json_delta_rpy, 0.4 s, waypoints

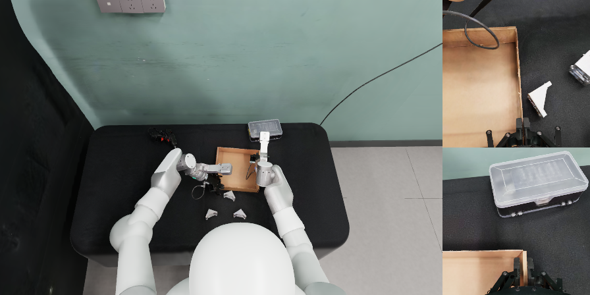R 674 -173 33, 72 -7 -69, -10 -100 0, 9. L 515 8 38, -6 -61 -79, -99 10 0, 2. Camera -5 44 1288, 50 -3 -87, -3 -100 2

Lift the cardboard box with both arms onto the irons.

{"right": {"position": {"x": -4.6, "y": 0.1, "z": 51.6}, "rotation": {"roll": 0.0, "pitch": 0.2, "yaw": -0.1}, "grip": 0.07}, "left": {"position": {"x": -4.4, "y": 1.3, "z": 52.6}, "rotation": {"roll": 0.1, "pitch": 0.1, "yaw": 0.1}, "grip": 0.00}}
